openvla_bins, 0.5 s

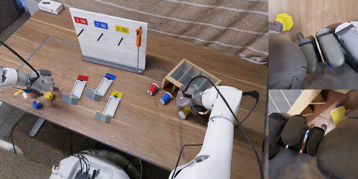R 243 80 957, 33 39 86, 69 52 -50, 47, tips -17 -138 238, -15 -191 237, 4 -138 136, 28 -137 128, 37 -151 114. L -410 11 990, -38 18 91, 82 -39 42, 34, tips -56 146 222, -53 187 222, -24 140 125, -1 144 121, 16 150 113. Camera 901, 0 -55 -84

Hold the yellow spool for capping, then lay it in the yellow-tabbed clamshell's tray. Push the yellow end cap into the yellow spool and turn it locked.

128 128 128 128 128 128 134 128 128 128 128 128 128 128 128 128 128 128 128 128 128 128 127 128 126 129 165 185 120 127 125 129 127 131 129 128 128 128 128 128 128 128 128 128
